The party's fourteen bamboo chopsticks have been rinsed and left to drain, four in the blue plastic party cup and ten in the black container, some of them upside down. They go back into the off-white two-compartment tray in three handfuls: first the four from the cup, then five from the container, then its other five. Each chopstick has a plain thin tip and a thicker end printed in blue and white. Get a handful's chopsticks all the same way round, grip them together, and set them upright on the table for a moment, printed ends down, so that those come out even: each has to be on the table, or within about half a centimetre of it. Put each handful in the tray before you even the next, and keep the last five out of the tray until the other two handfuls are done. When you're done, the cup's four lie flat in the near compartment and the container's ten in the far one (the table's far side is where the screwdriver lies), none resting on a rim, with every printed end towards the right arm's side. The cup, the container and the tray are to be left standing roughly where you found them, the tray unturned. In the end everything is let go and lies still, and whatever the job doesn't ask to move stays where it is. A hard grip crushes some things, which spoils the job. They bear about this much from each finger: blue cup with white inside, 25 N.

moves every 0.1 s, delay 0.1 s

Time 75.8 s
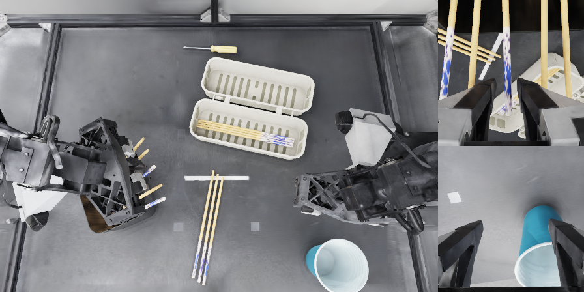C574 R547630265499600500598501482055 L468628278529595514462498592017

L503507501
L501503500
L500497500500499499483
L501493500500499498483
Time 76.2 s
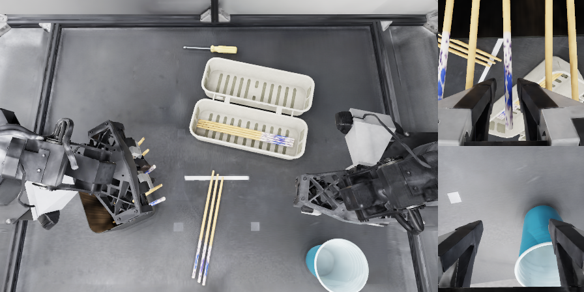C574 R547630265499600500598501482055 L469631278529595514462498592012

L500493500500499498494
L500494500
L500489498500500497500
L500484496501501495500
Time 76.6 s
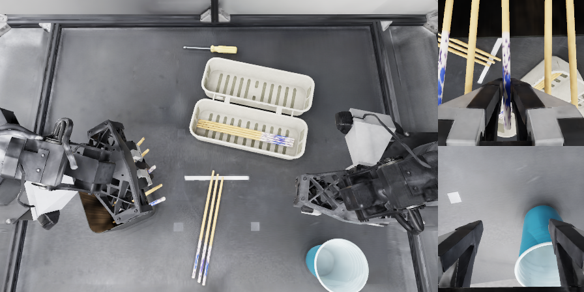C574 R547630265499600500598501482055 L469630279529595514461498592004

L509465500502500493497
L518448504502500492497
L532435511501500494497
L540430515500500497497
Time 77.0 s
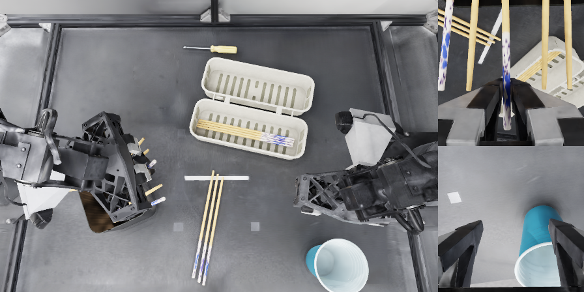C574 R547630265499600500598501482055 L472620280534593516462498592004

L541431519498495499497
L538433517497491499497
L528448511491477498497
L518464506486465498497
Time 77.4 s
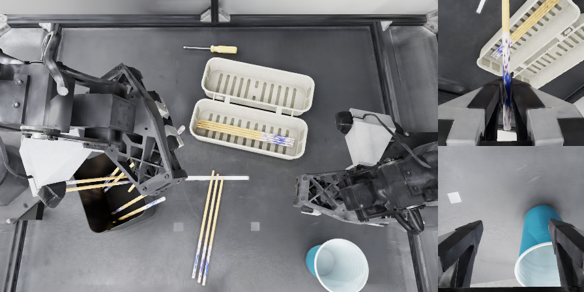C574 R547630265499600500598501482055 L486598286533593517454501589004

L511483496483452496497
L507494489482445495497
L508509480485442494497
L508517473488442493497
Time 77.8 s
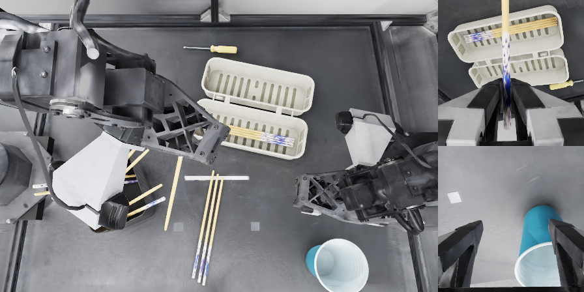C574 R547630265499600500598501482055 L490595286525595516410516541004

L510523467492444491497
L510527464494444489497
L510532462496446487497
L509534461497447485497
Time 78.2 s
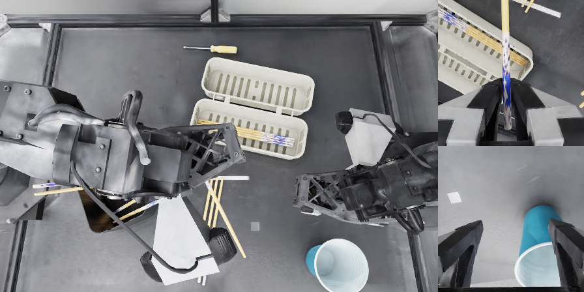C574 R547630265499600500598501482055 L493606275520595523410527466004

L507536460498448484497
L506537460498447482497
L506537460497447480497
L506536460497448478497
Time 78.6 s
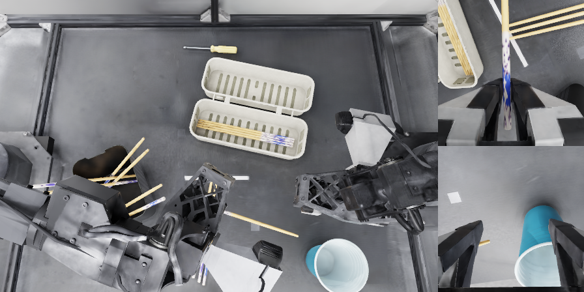C574 R547630265499600500598501482055 L496621262517592534462538416004

L504536462497447477497
L504537461498446475497
L503537462498445474497
L501537463498445473497
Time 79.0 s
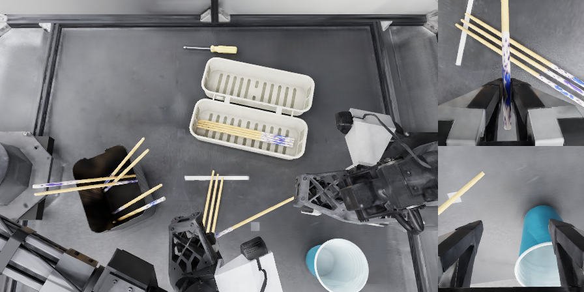C574 R547630265499600500598501482055 L496639250514589544537536415004

L500537466498446472497
L500537468498448472497
L501530476499459476497
L501524484499469481497
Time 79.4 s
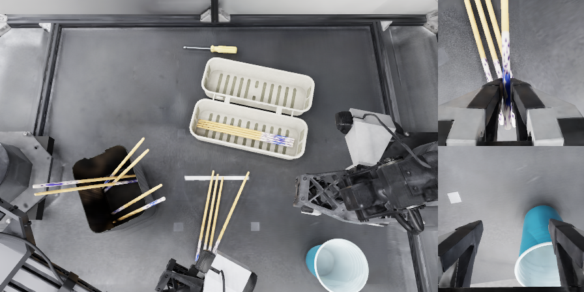C574 R547630265499600500598501482055 L495657240509586550591513462004

L503513491499483488497
L504507493499494493497
L504498494499499496497
L504492495499500496497
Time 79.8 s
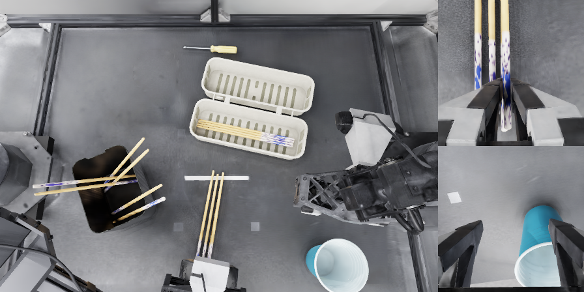C574 R547630265499600500598501482055 L494665238507585552598503482004

L504490495499500497497
L503490495500501497497
L503490495500501497497
L503490495500501497497
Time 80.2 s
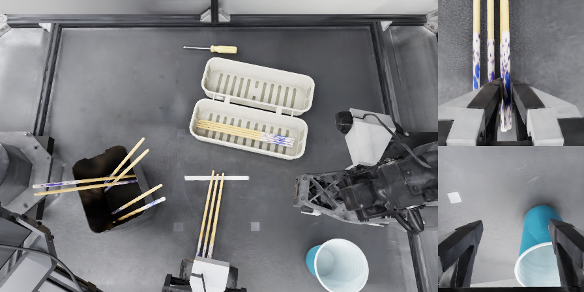C574 R547630265499600500598501482055 L495666238507585552598503482004

L503491495
L503491496
L502493498
L501494499
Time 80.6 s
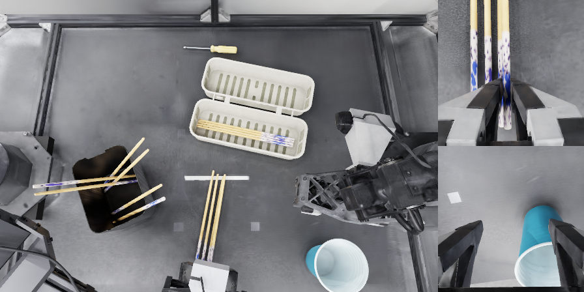C574 R547630265499600500598501482055 L495665237509585552598501481004

L501494499
L501494500
L501496500
L501497500
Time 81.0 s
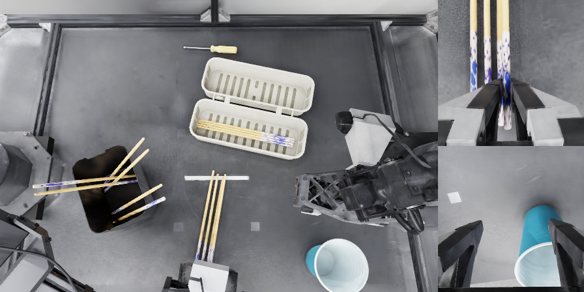C574 R547630265499600500598501482055 L495664237509585552598501481004

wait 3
L502500501
L503500501
L502501501
L501502502
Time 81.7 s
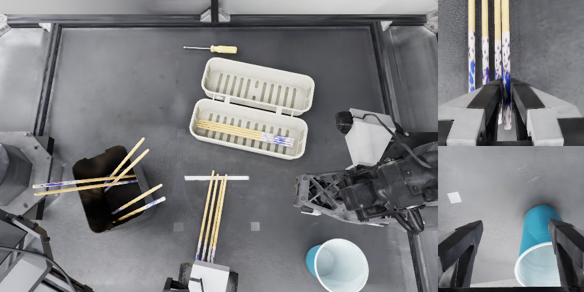C574 R547630265499600500598501482055 L496663237510585552598500482004

L500506501
L500508501
L500508501
L500508501
L499508502500500501514
L499508502500500501514
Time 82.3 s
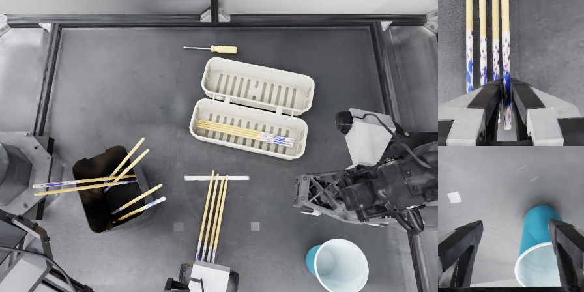C574 R547630265499600500598501482055 L496663236511585551598499481005

L499507502500500501510
L498507502
L500495505500499501500
L501484507499498500500
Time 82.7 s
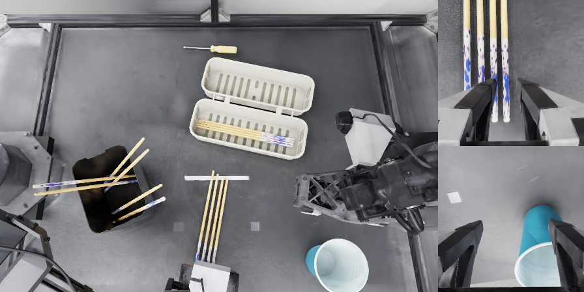C574 R547630265499600500598501482055 L497663236511585551598499481017

L499468516495494501500
L497453525490490501500
L494443540482484501500
L492440551476479501500
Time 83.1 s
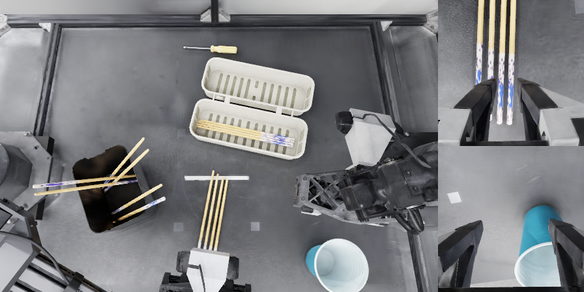C574 R547630265499600500598501482055 L495653241506589545599499489017

L489441559473475500500
L486444561471474499500
L480450561470473499500
L475453559469472498500
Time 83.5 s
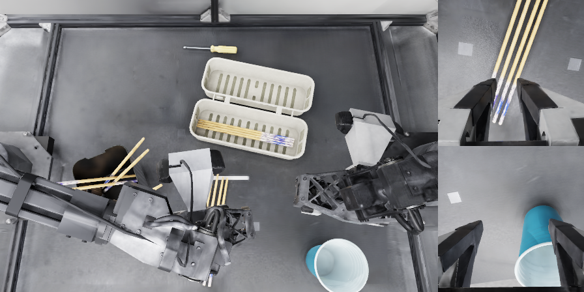C574 R547630265499600500598501482055 L492633261497599514598500519017

L467461558468470498500
L461466557468468497500
L455475553465466498500
L451483549463464499500
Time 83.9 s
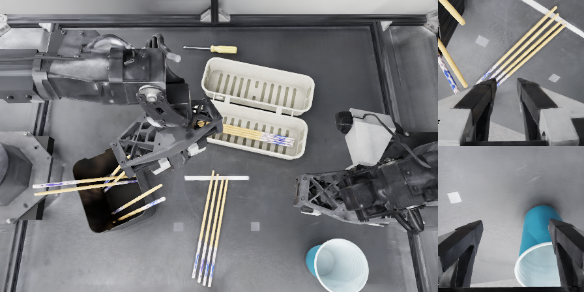C574 R547630265499600500598501482055 L480618283502597476584511553017

L452497540461464501500
L455507532460464502500
L466511518467472502500
L477510510475479501500
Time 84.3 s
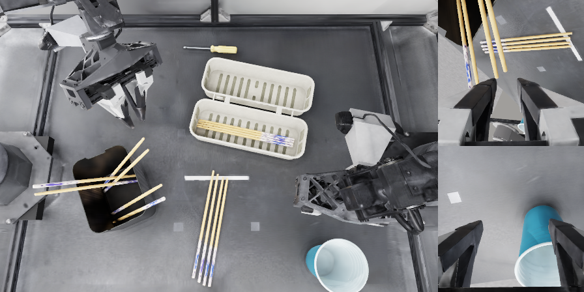C574 R547630265499600500598501482055 L463617298520579442556540573017

L489506501485489500500
L497504499492495500500
L501502498496498500500
L501502498497499500500
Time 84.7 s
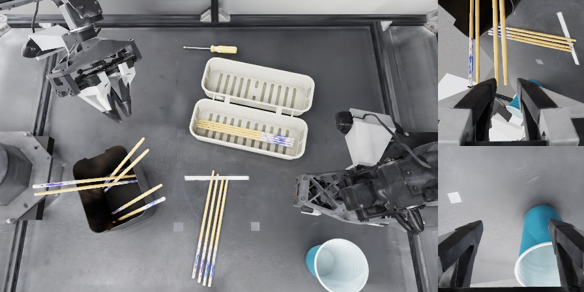C574 R547630265499600500598501482055 L458618300527570434546551573017

L501502499497499500500
L502502499497499500500
L501503499
L501503500
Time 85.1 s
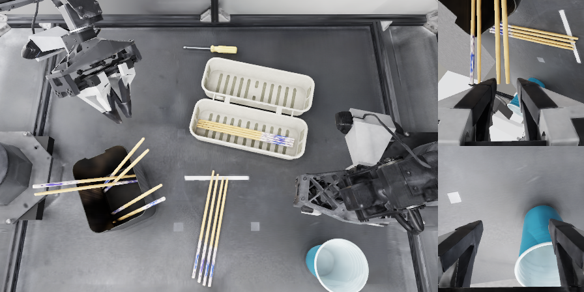C574 R547630265499600500598501482055 L459618299528569433546551572017

L500503501
L500502501
hold
hold
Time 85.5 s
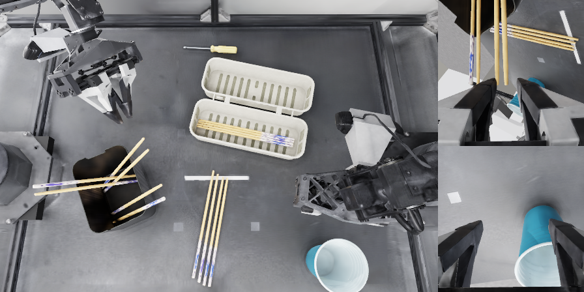C574 R547630265499600500598501482055 L459619300528568432545553572017

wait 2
L505510490499500502500
L510519479498500503500
L513526470
L515528465500500501500
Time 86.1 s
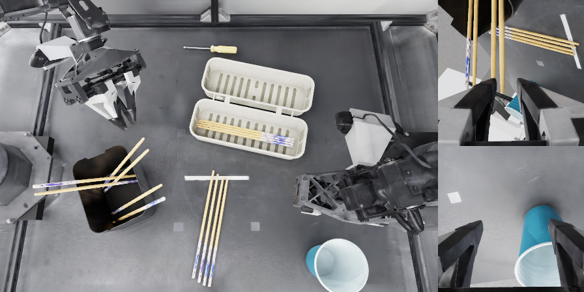C574 R547630265499600500598501482055 L461623296527568432544554571017

L511521474
L507514482
L503507491
L502504495
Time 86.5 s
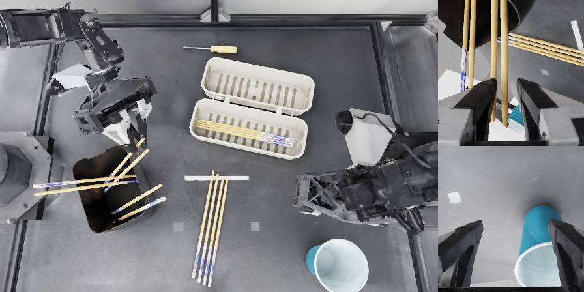C574 R547630265499600500598501482055 L464630289528568432544554572017

L501499498500500500484
L501496500501500499484
L500495499501500499494
L500496499
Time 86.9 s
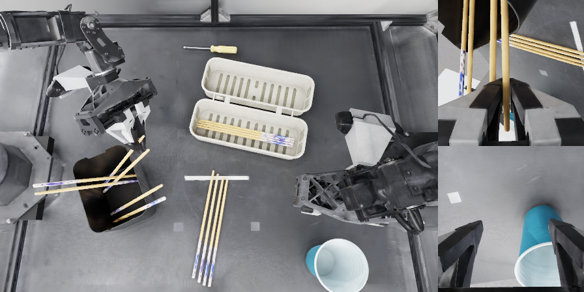C574 R547630265499600500598501482055 L464630288528568432543554572002

L500491498501500497500
L500487498502500496500
L507470500503501494499
L515456503503501493499
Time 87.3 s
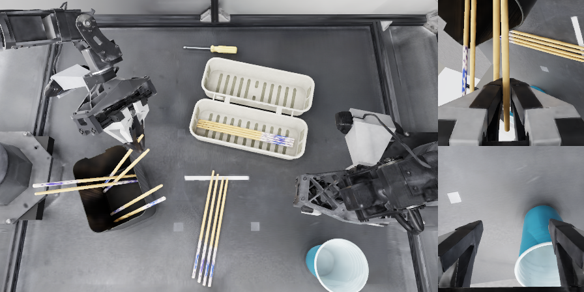C574 R547630265499600500598501482055 L464628288529568433544553573002

L528442509502501495499
L537437513
L541432514
L542431513
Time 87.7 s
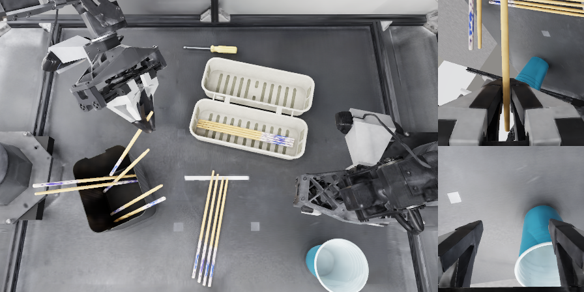C574 R547630265499600500598501482055 L474609293533567434545550574002

L541435511503505497499
L540440510504508494499
L536463504509518484499
L532483498513527475499
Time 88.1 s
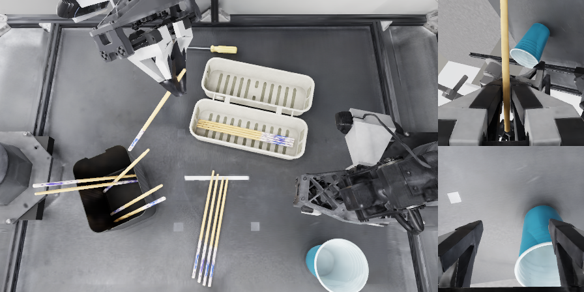C574 R547630265499600500598501482055 L488590298531568434552546572002

L526506491515537467499
L521521487517542464499
L516529486517544463499
L514531485518545463499
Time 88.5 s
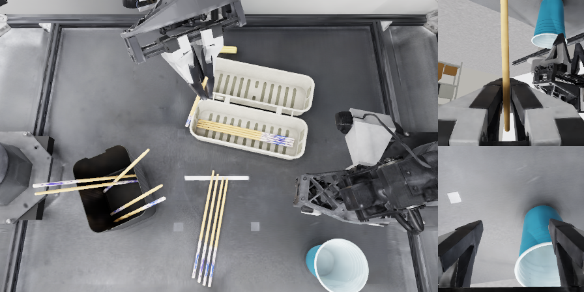C574 R547630265499600500598501482055 L496594297527568432591506541002

L511534485517545464499
L510535484517546464499
L508536484516547464499
L506537484515547465499
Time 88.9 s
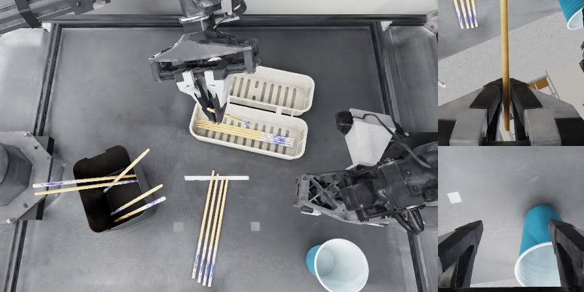C574 R547630265499600500598501482055 L500607293519571432589459482002

L505535484514547465499
L505536484514548465499
L505536484513549465499
L505535484512550465499
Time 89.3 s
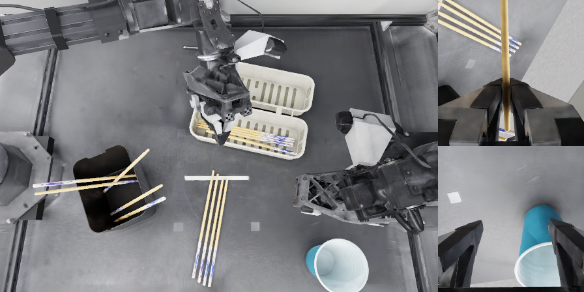C574 R547630265499600500598501482055 L501622289510575435537436432002

L504534484510550465499
L504533484509550465499
L505533483507551466499
L505532483505551466499
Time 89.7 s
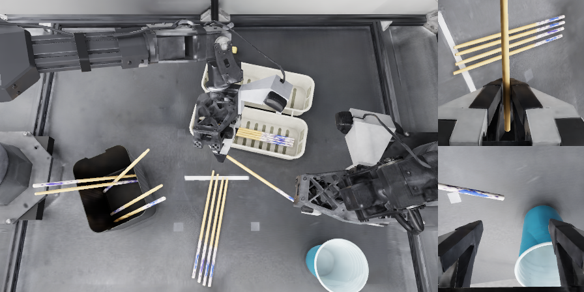C574 R547630265499600500598501482055 L502636285503579439462444426002

L508530482504552467499
L511528482503552467499
L512529481503552470499
L513529481504551472499
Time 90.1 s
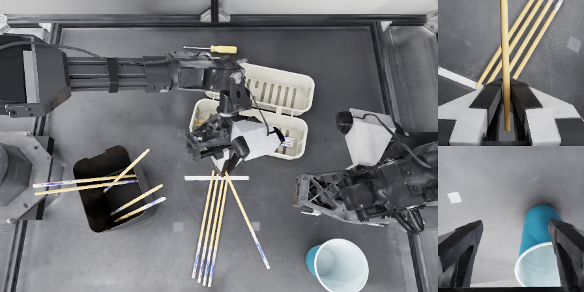C574 R547630265499600500598501482055 L503651280494581441408472471002

L511525486504540478499
L509520490504529483499
L508513495503516489499
L507507496502507493499
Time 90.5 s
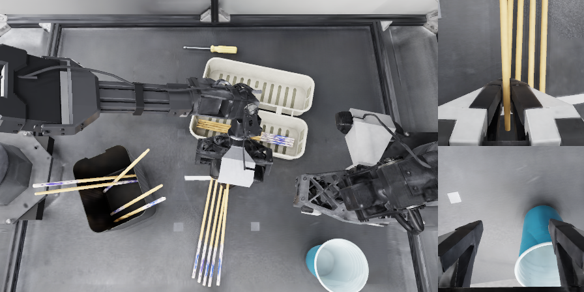C574 R547630265499600500598501482055 L504662276487584448401494515002

L507499497501503496499
L507494497501502497499
L506492497501501497499
L506492497501501496499
